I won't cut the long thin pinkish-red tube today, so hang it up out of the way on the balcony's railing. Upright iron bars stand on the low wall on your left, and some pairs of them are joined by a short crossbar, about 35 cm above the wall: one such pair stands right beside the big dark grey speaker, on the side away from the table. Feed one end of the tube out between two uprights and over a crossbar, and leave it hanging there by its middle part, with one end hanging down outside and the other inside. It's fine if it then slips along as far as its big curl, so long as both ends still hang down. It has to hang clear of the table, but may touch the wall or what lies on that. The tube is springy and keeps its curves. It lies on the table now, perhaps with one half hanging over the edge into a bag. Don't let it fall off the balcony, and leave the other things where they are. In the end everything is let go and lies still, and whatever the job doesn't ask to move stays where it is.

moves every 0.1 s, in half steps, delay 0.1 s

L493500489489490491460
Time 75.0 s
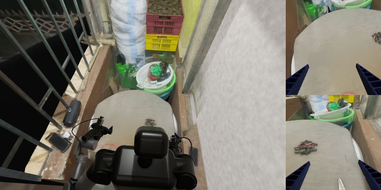C555 R559823369489528595599500512104e573772241 L427792376523559577595503469103e403765261

L485502476478480481460
L475500467468468476460
L468504460461458472471
L468502460461454472482
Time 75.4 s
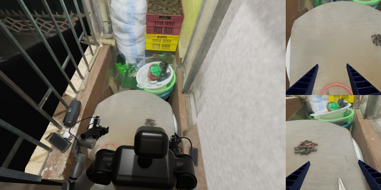C555 R559823369489528595599500512104e573772241 L423794369519572567598480493053e400764264

L466504462461452474492
L470508460462448476500
L472508459464446478500
L479510455466446480500
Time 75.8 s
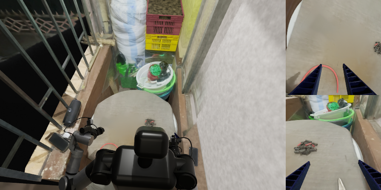C555 R559823369489528595599500512104e573772241 L417796360512586550586466538047e395761269

L479510455470442483500e471464505
L481514456472440483500e470456497
L479520453471440485500
L481524454473438487500
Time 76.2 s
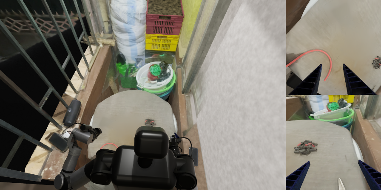C555 R559823369489528595599500512104e573772241 L413798352506593536560468573047e392756271

L483522458475438487500e485472494
L484524460479436490500e483466488
L481528458479434492500
L484530458483434494500
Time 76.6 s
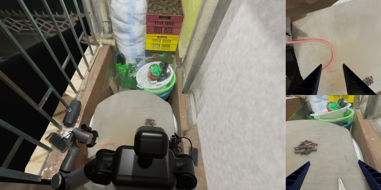C555 R559823369489528595599500512104e573772241 L409803343501598522515478596047e390752270

L486530460485432494500e498486482
L490532459487432494500e495478475
L488534458488434497500
L492536461490432497500
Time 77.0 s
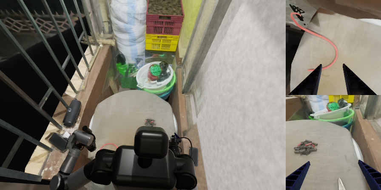C555 R559823369489528595599500512104e573772241 L406809336497599511464489593047e390751266

L496536461492432499500e509496475
L498548464494432499500e507492471
L496558461496432500500
L500580464496432500500
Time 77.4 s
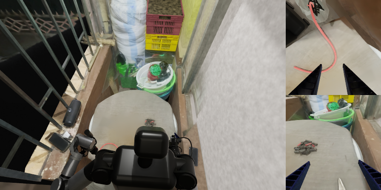C555 R559823369489528595599500512104e573772241 L405819328493600503419493558047e394753260

L502596466498432500500e539534474
L505586472498444498500e532524479
L503570474498456498500
L501538488500476500500
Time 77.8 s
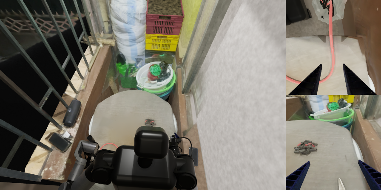C555 R559823369489528595599500512104e573772241 L404834323493600500403493523047e400759256

L502512496
hold
hold
hold
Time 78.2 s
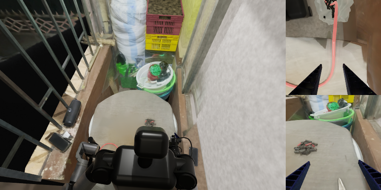C555 R559823369489528595599500512104e573772241 L405837322493600500402493517047e403761255

hold
L500504500500500500482
L500510500500500500482
L500512500500500500489
L500508500
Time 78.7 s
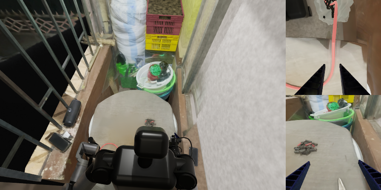C555 R559823369489528595599500512104e573772241 L404838322493600500402493517032e403761255

L500508500
L500512500e494494503
L500514500e494494503
L498510498
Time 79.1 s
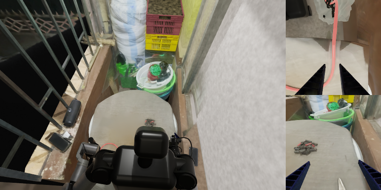C555 R559823369489528595599500512104e573772241 L404840322493600500402493517032e403761255

L498510496
L498510498
L500512498
L500510498
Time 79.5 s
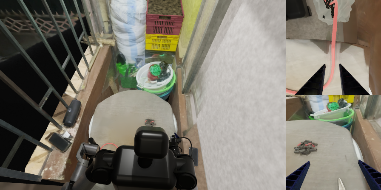C555 R559823369489528595599500512104e573772241 L404842322492600500402493517032e403761255

L500510500
L500510500
L500512500
L500510500
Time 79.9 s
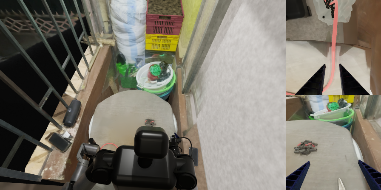C555 R559823369489528595599500512104e573772241 L404844322493600500402493517032e403762255

L500510500
L500510500
L500512498
L500510498
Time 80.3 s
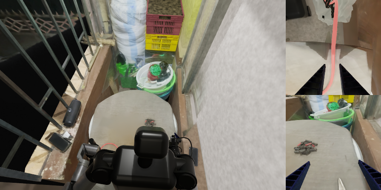C555 R559823369489528595599500512104e573772241 L404846322492600500402493517032e403762256

L500508500
L500510500
L500512500
L500512498
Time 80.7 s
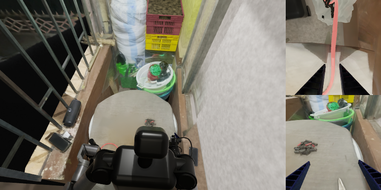C555 R559823369489528595599500512104e573772241 L404847322493600500402493517032e404763256

L500510500
L502510500
L502508500500502500469
L500500500500500500469
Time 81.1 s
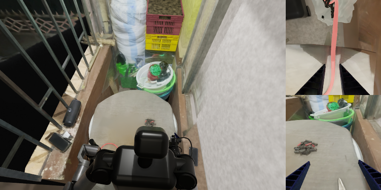C555 R559823369489528595599500512104e573772241 L404849322493600500402493517025e404763256

L500500500500500500482
L500500500500500500493
L500500500500500500494
L502478504496504500494
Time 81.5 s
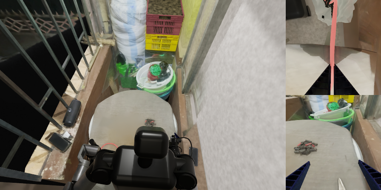C555 R559823369489528595599500512104e573772241 L404849322493600500402493517008e404763256

L501454510492508499494
L502426522490514501494
L503410527488516501494
L505404531490518499494
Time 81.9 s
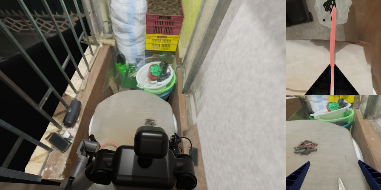C555 R559823369489528595599500512104e573772241 L405838323493599492403495524008e398760262

L503404527490518499494e442452566
L503400525488518501494e440438574
L504394523487520505494
L509394525489518507494
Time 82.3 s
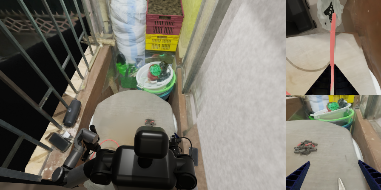C555 R559823369489528595599500512104e573772241 L406818327492598484407499536008e388750276

L509394525491518507494e452384585
L510388523493520509494e465372579
L512382523497522512494
L513372526500522514494
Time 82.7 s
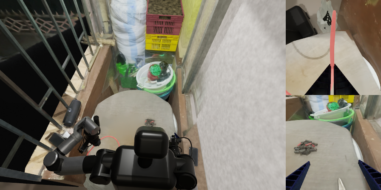C555 R559823369489528595599500512104e573772241 L409792332484596478413497550008e381725294

L515366528502522514494e512352552
L515362530504524517494e532320534
L515364528506522519494
L513364528508520521494
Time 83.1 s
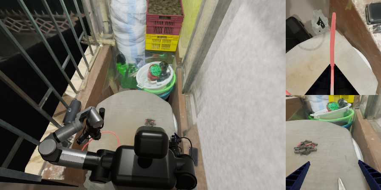C555 R559823369489528595599500512104e573772241 L412768337472594482422488562008e385698302

L515364528508520521494
L519364530508522519494e590384472
L519364528508522519494e591404464
L521362530516520522494
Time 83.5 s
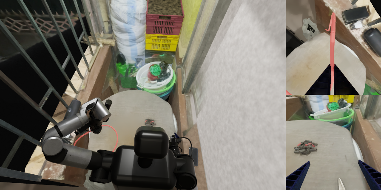C555 R559823369489528595599500512104e573772241 L416736342455589493438474574008e403668297

L523362529521522524494
L523362529523526525494
L521362528525526525494e571460441
L515362526525526525494e568466435
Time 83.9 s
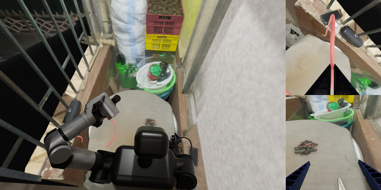C555 R559823369489528595599500512104e573772241 L419712347442580513456455578008e415659290

L510360523523526527494
L504360519521526528494
L504358517521526528494
L500358514523526531494e540494450
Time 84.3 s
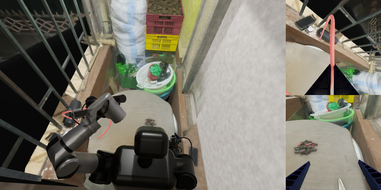C555 R559823369489528595599500512104e573772241 L421679353431561540486435575008e426654279

L500358514522526535494e540496446
L493360513522522539494
L486368519520522540494
L478392520516518538494
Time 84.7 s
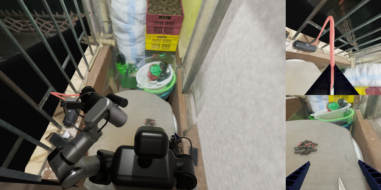C555 R559823369489528595599500512104e573772241 L420654356427537557515427566008e430654272

L470414517514514536494e486510478
L472442515509508527494e488510481
L477460510506504519494
L489480507503504510494
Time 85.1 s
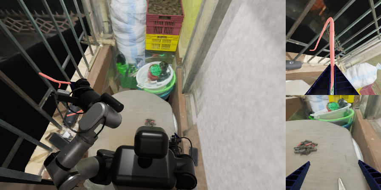C555 R559823369489528595599500512104e573772241 L414637359426514566537427558008e428656269

L496496502
hold
hold
hold
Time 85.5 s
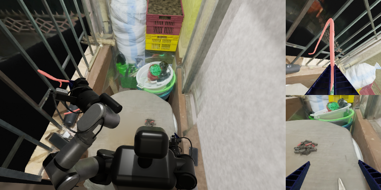C555 R559823369489528595599500512104e573772241 L414636359427512567540428556008e426656268

hold
hold
hold
hold
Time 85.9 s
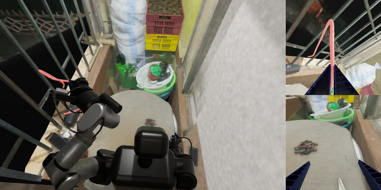C555 R559823369489528595599500512104e573772241 L414636359427511567540428556008e426656268

L486500500499494506494
L472500499497490512494
L452504499492484519494
L438504499489480525494
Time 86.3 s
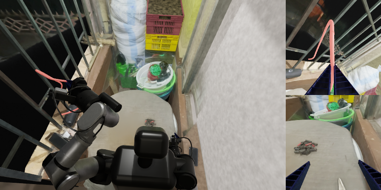C555 R559823369489528595599500512104e573772241 L409635359423508563542431559008e426656269

L428510500487478527494
L424512500487478527494
L415516501483478526494
L407518502481478524494
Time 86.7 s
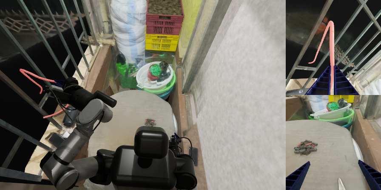C555 R559823369489528595599500512104e573772241 L394636359414496550544446572008e423657270

L402530509479482522494
L402540515477484522494
L409556522478486520494
L417566527480488516494
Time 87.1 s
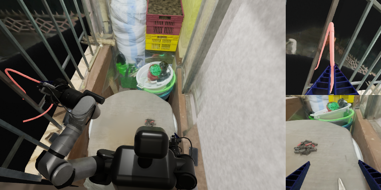C555 R559823369489528595599500512104e573772241 L374642361409487540542464583008e417659273

L424576532483490512494
L428580532485492508494
L442590530488494503494
L453598527490496497494
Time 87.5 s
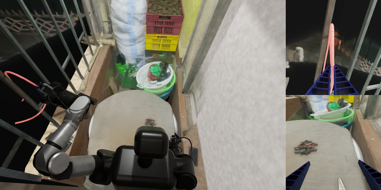C555 R559823369489528595599500512104e573772241 L359657368408483536539477589008e411662279

L463604524489498493494
L468604521487498489494
L472604521487498487494
L473604523489498487494
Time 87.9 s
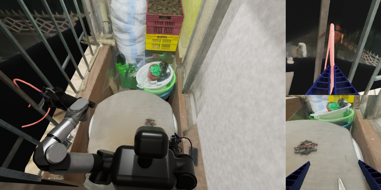C555 R559823369489528595599500512104e573772241 L352677373407492536537481591008e405665286

L473604525492498485494
L473602523494496485494
L475600525496494483494
L477600526496492481494e460556552
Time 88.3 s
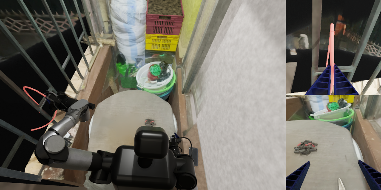C555 R559823369489528595599500512104e573772241 L347702380406506535533482593008e398673296

L481598528500490482494e462564556
L487600529504488482494
L491588527504488484494
L495574524501488488494
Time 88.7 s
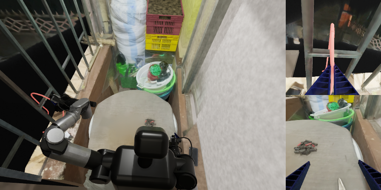C555 R559823369489528595599500512104e573772241 L344723385406518528524477594008e395681308

L499562524501486492494
L499562524501482494494
L501560526503480494494
L501560526503478494494
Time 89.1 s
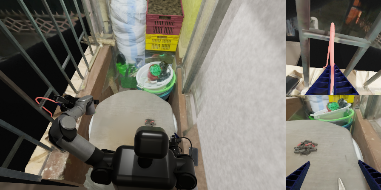C555 R559823369489528595599500512104e573772241 L344734390405523519513475596008e402681321

L501558526500476496494
L503558527500476496494
L506546523502480496494
L504534517502486498494
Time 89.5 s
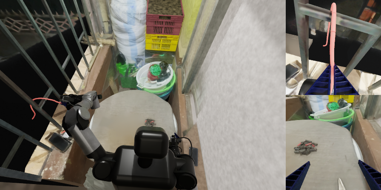C555 R559823369489528595599500512104e573772241 L345745395403526504497474596008e412688337

L501518508500492498494
L502508502
hold
L502504500
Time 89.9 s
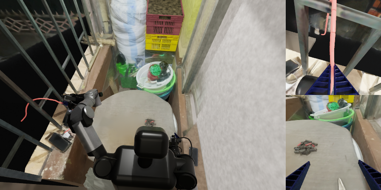C555 R559823369489528595599500512104e573772241 L345748397404526499492473596008e415692342

L502504500
L502504498
hold
hold
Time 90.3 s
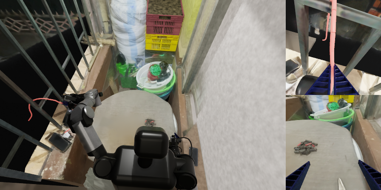C555 R559823369489528595599500512104e573772241 L345748397404527499492473596008e415692342

hold
hold
hold
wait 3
L500500500500500500540
